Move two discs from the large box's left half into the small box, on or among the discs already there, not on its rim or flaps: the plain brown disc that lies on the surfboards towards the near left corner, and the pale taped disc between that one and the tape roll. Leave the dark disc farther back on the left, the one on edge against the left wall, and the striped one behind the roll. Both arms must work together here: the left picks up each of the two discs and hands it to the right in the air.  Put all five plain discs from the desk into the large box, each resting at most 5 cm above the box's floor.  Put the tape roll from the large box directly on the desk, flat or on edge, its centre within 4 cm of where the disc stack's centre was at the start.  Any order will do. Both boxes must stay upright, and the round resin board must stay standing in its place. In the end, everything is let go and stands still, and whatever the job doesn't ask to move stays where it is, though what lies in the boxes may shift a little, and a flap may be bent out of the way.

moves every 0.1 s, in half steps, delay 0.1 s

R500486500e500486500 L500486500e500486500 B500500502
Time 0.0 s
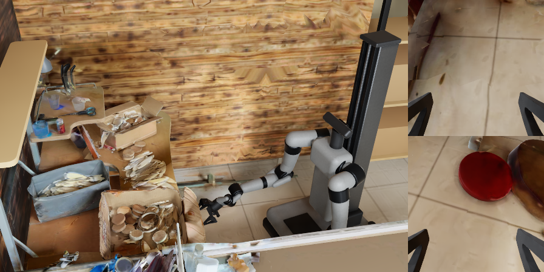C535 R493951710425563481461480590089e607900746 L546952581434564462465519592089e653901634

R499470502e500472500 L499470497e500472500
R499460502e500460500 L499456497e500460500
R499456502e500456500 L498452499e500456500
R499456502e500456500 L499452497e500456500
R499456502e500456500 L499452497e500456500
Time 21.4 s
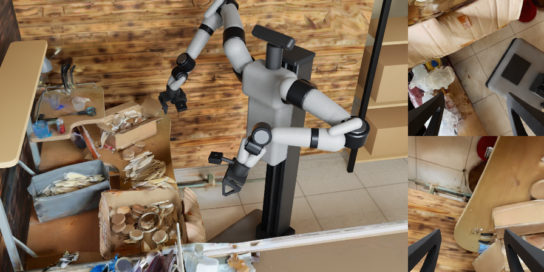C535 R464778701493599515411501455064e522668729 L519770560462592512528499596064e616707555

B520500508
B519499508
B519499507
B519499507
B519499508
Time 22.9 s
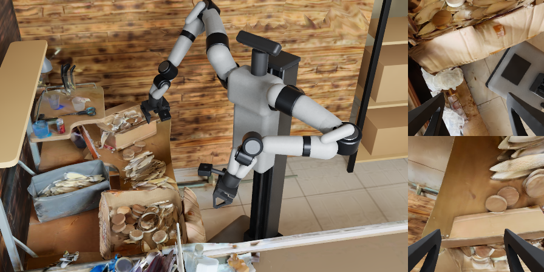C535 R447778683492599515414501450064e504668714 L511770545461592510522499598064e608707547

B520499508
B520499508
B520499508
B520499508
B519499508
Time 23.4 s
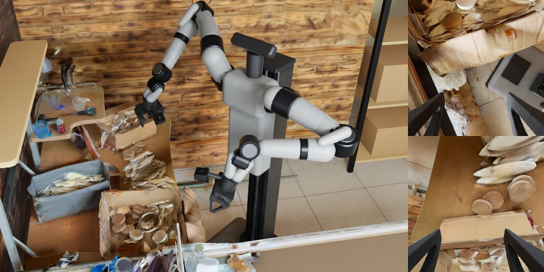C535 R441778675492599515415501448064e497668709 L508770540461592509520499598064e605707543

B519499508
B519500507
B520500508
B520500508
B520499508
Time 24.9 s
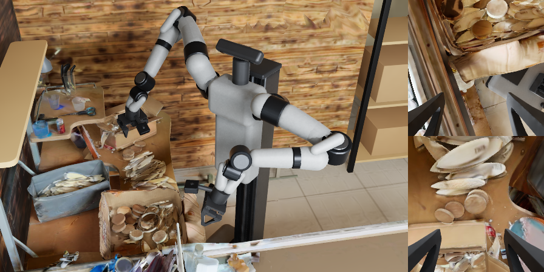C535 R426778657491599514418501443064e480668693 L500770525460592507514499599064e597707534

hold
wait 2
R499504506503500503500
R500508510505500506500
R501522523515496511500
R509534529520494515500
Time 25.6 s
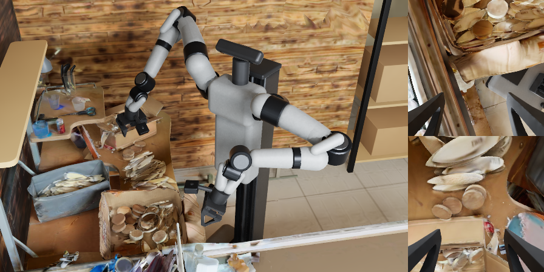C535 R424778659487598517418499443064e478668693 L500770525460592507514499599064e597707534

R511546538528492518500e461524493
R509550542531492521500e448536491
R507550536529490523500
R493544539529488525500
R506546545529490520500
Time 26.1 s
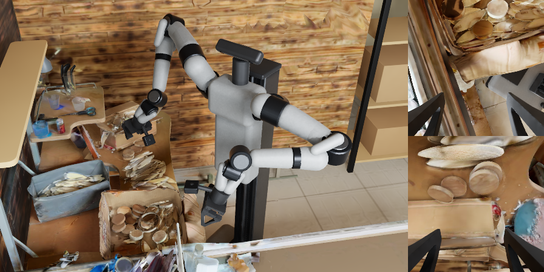C535 R424787668469588537422498438064e469674690 L500770525460592507514499599064e597707534

R509542545528492515500
R495520535519492513500
R492506535514494507500
R484482537508498504500
R477468535
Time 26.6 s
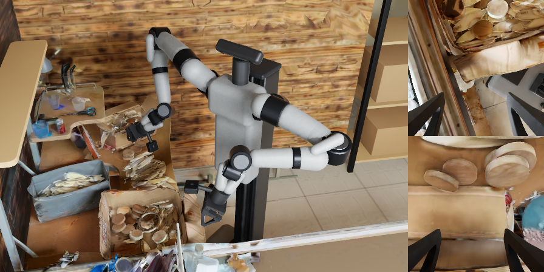C535 R423794678454573550426500432064e458683686 L500770525460592507514499599064e597707534

R478460536
R474454532
R478458526e557470525
R481460524e554476525
R487474513497500503500
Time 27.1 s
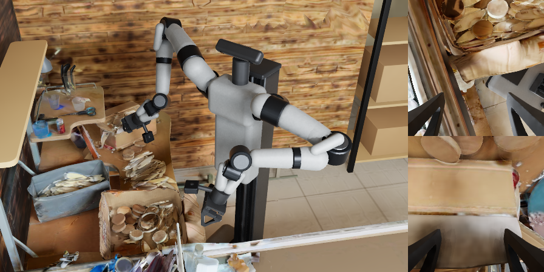C535 R419786684454573551426501432064e467676689 L500770525460592507514499599064e597707534

R494486505495500504500
R524512491486498496500
R543528483480496491500
R550540492473498486500
R541544497469496487500
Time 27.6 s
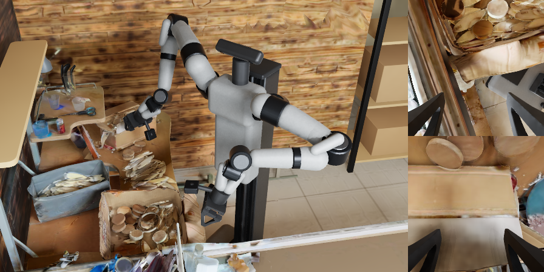C535 R422787683455579542428496431064e473674692 L500770525460592507514499599064e597707534

R527548520467496488500
R521554537469496487500
R512548539473496489500
R511544530474496488500
R509532514480496491500e462506482
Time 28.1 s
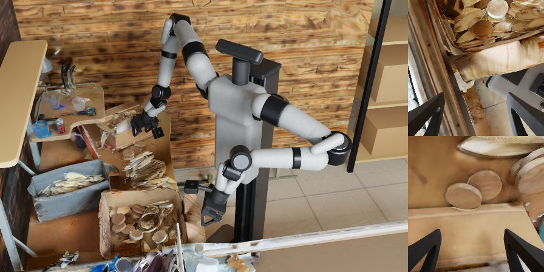C535 R428799688463591519430486430064e475674693 L500770525460592507514499599064e597707534

R506520513488498495500e465504482
R510512510
R512506508
R505502503
R505502503
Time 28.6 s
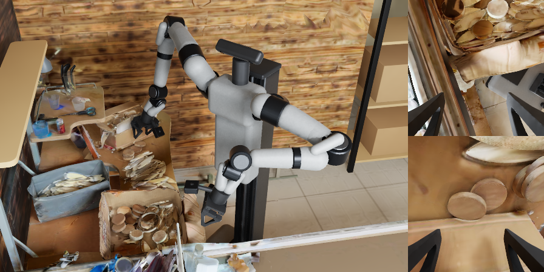C535 R428803690466594508431481430064e470675691 L500770525460592507514499599064e597707534

R505502503
R505502503
R504502502
R504500502
hold
hold
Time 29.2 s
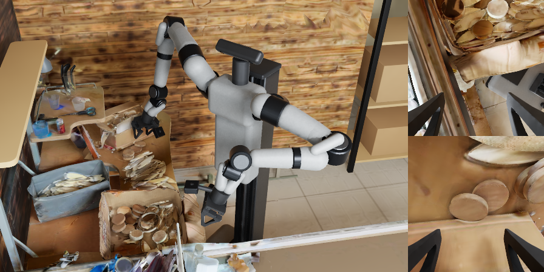C535 R429803690467594508431481430064e470675691 L500770525460592507514499599064e597707534

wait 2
R500502500
R498508501
R500518503
R498528501
R496532501503500500500
R493534501
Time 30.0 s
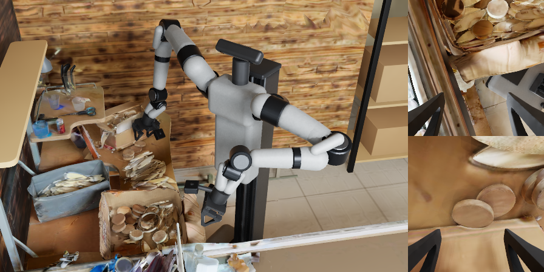C535 R429807691467594508430481431064e466678690 L500770525460592507514499599064e597707534

R493530498
R493526501
R494518499
R493512498
R495504497
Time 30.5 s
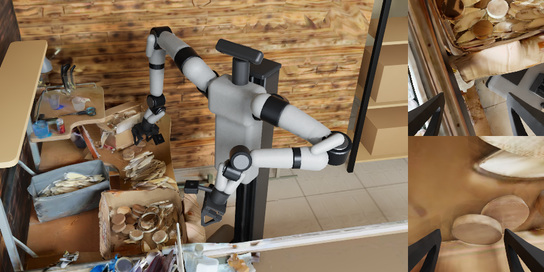C535 R428814692467594509430482431064e458684686 L500770525460592507514499599064e597707534

R496500498
R495498497500500500494
R495498497500500500494
R495498497500500500488
R493498498500500503488
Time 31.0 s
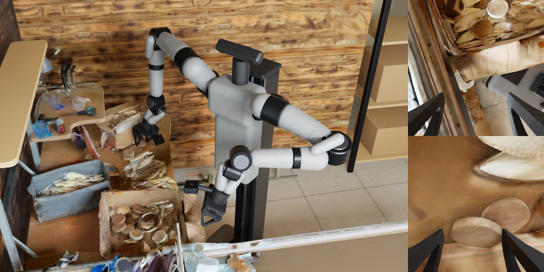C535 R428814692467594509430482431057e457685686 L500770525460592507514499599064e597707534

R496498498500500500488
R499498498500500500488
R496498498500500500494
R497498500500500500494
R499498498500500500494
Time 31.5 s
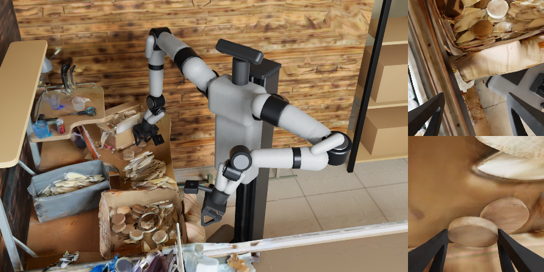C535 R428814691467594509430482431049e457685686 L500770525460592507514499599064e597707534

R497498500500500500504
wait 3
R500492500
R503484500
R512466495
R519450492
R531432475
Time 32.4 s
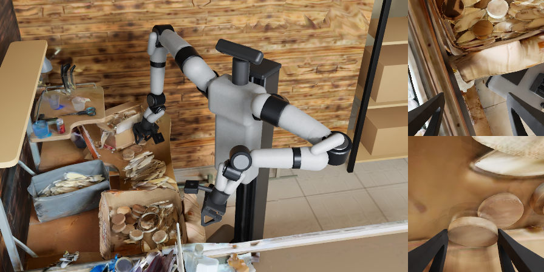C535 R428812691468594509430483431049e460682687 L500770525460592507514499599064e597707534

R540420467
R545414447e594430508
R543414442500500503500e590434493
R541430427503496500500
R540444426503496497500
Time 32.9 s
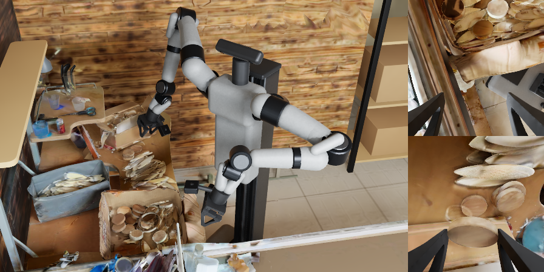C535 R437792676467594508432482429049e482667691 L500770525460592507514499599064e597707534

R519458404503488497500
R506468391504484499500
R499486379503482497500e486556546
R491492357499478498500
R477490343497470500500
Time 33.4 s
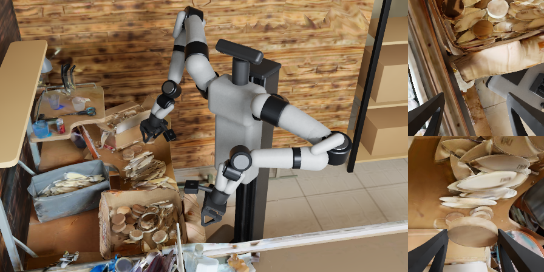C535 R441785653470595510438488423049e485669693 L500770525460592507514499599064e597707534

R486496345500470497500
R495500349502472493500
R497502352502472493500
R495504359503474495500
R500510365505476493500
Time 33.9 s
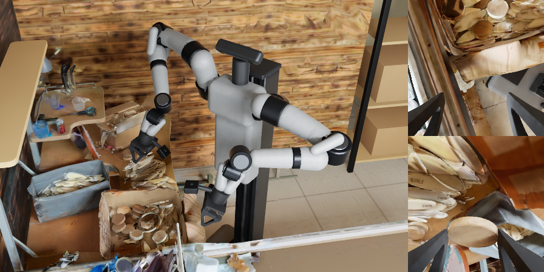C535 R435783616469595503458489410049e457682683 L500770525460592507514499599064e597707534

R500508362504476492500e425534393
R499506364504476492500e441526391
R494498357505472496500
R493494350502472496500
R499504364505474493500
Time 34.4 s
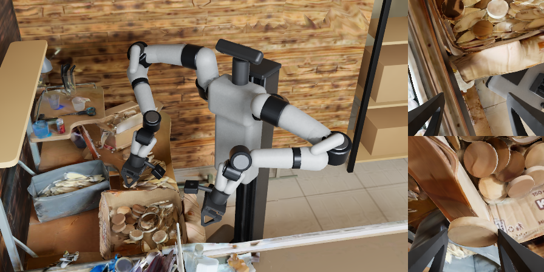C535 R431784583472596501476494403049e440692659 L500770525460592507514499599064e597707534

R500510368505474493500
R502516374505476493500
R503516378505478493500
R504532398505480496500
R507546414505482496500
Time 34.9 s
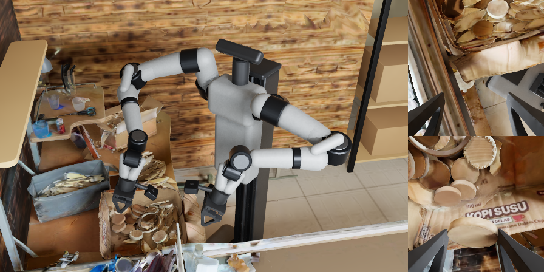C535 R428785553475597500492498400049e436701637 L500770525460592507514499599064e597707534

R508570444505486496500
R508584460503490497500
R509588480
R511588491
R509570498
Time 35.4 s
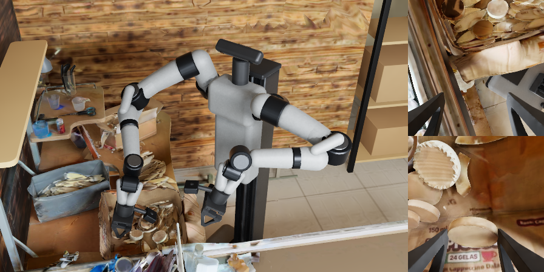C535 R427803539476597500501500400049e438714623 L500770525460592507514499599064e597707534

R506556501
R507532499
R507520499
R504508499500498500514
R503504500500498500514
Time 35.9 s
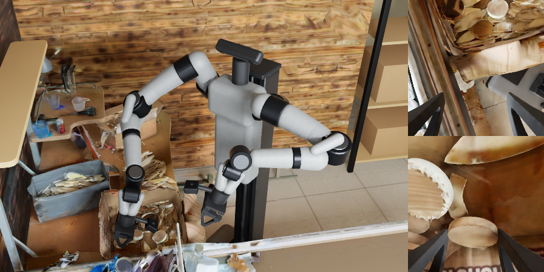C535 R428812539477597500501500400051e440720620 L500770525460592507514499599064e597707534

R503502500500498500510
R503502500
R503504500
R503504500
hold
hold
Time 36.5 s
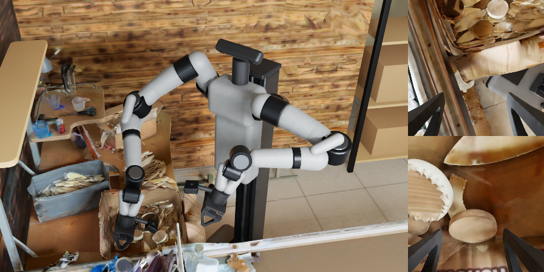C535 R428812539477597500502500400061e439720620 L500770525460592507514499599064e597707534

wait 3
R501486502
R501474502
R501440502
R495410504
R491394518498506501500
R491396533500510503500
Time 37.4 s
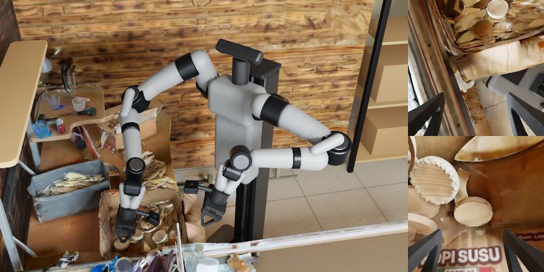C535 R430802539478597499504500400061e438714623 L500770525460592507514499599064e597707534

R493418563501516502500
R496438583501520502500
R499464615504526502500
R499480633504530502500
R501488642501532502500
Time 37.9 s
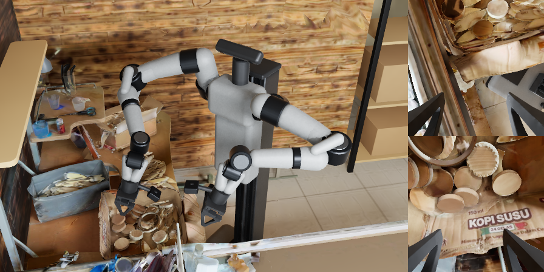C535 R430787554476597501491499400061e436702636 L500770525460592507514499599064e597707534

R499490643500532503500
R502490646501532502500
R502492646501534502500
R502490644501534502500
R503490645501534502500
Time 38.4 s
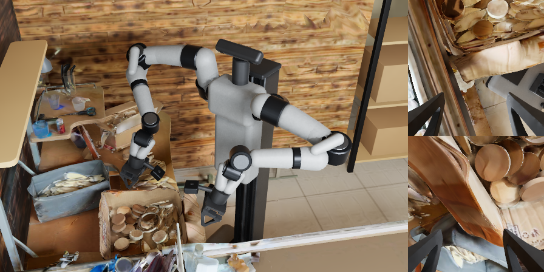C535 R433787593477597510464501407061e441691662 L500770525460592507514499599064e597707534

R505490644500534503500
R503492645501536504500
R505490644501536504500
R503490642501534504500
R502488641501534504500
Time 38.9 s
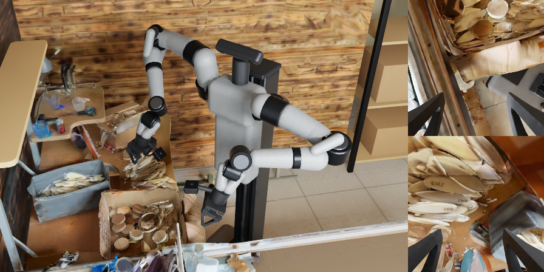C535 R436787629480596518439502420061e458681684 L500770525460592507514499599064e597707534

R505490641500534503500
R500498632498530504500
R495506629501528504500e601490544
R483520618501524504500e559498524
R475530598498518504500
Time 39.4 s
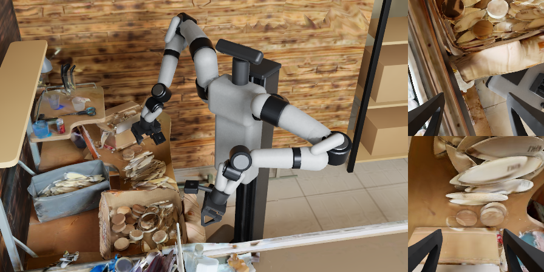C535 R437788662484596523422502437061e480676697 L500770525460592507514499599064e597707534

R466546578500512503500
R468562571502508499500
R472562544
R471554531e421510461
R484538516e442506467
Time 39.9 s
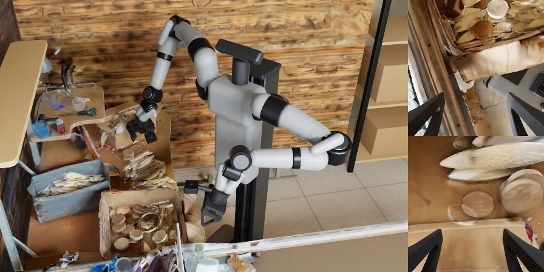C535 R428801680483595524418499443061e474677695 L500770525460592507514499599064e597707534

R494526515
R506512508
R501502504
hold
hold
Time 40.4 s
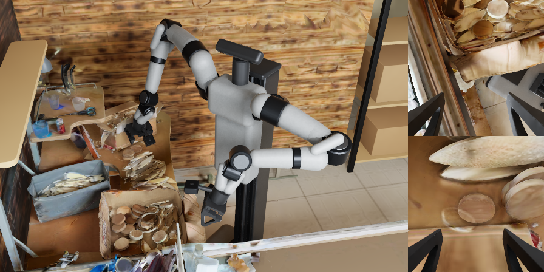C535 R426805682483596524418500442061e466679690 L500770525460592507514499599064e597707534

R497498490496502498509
R492498484495502497509
R478498467493502495506
R468498451489502493500
R466498443485500491500
R467498447488500492500
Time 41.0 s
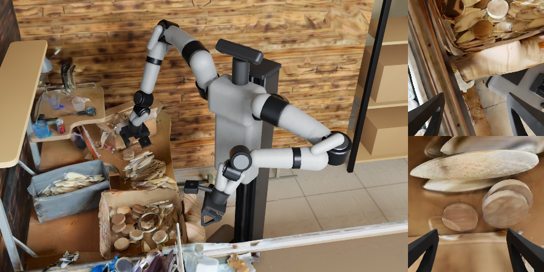C535 R422805675488598518418500443069e464679689 L500770525460592507514499599064e597707534

R477498462492502494500
R484498471493502495500
R495498488
R497498497
hold
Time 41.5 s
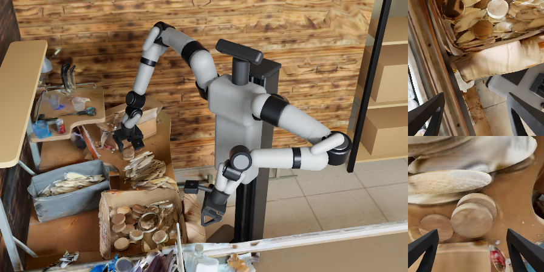C535 R417805668491599512418500443069e460681687 L500770525460592507514499599064e597707534

hold
R497496500
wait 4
R500502500
R500506503500498500500
R497518503501496502500
R497528505
